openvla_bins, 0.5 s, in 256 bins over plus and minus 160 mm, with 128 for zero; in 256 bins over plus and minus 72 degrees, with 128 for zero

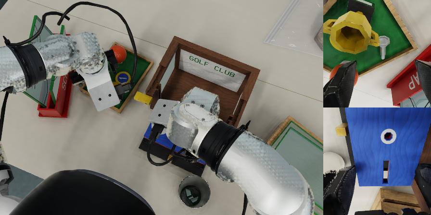R 73 68 633, 8 39 92, 42 -85 33, 70. L -145 -70 704, -10 16 98, -91 38 -15, 69. Camera 681, 0 -36 -93

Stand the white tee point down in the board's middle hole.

129 133 143 128 128 128 182 130 130 141 129 120 130 65
